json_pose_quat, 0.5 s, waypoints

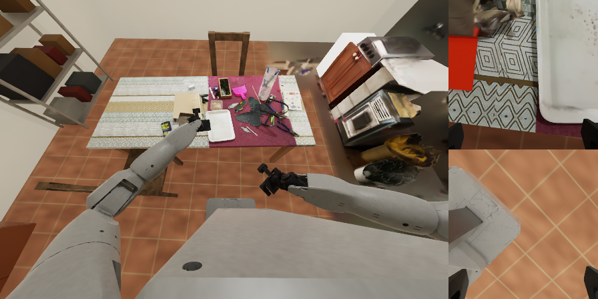R 263 -167 199, 17 17 -97, 71 -71 0, 89. L 611 223 193, 47 6 -88, 14 -99 1, 89. Base. Head 0 68. Camera 163 62 904, 38 1 -93, 0 -100 0
{"right": {"position": [0.263, -0.167, 0.199], "rotation": [0.045, -0.917, -0.379, -0.114], "gripper": 0.089}, "left": {"position": [0.611, 0.223, 0.193], "rotation": [0.013, -0.967, -0.067, -0.244], "gripper": 0.089}, "base": [0.000, 0.000, 0.000], "head": [0.000, 1.183]}

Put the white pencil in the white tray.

{"left": {"rotation": [0.013, -0.967, -0.066, -0.244]}, "base": [0.024, 0.000, -0.001]}
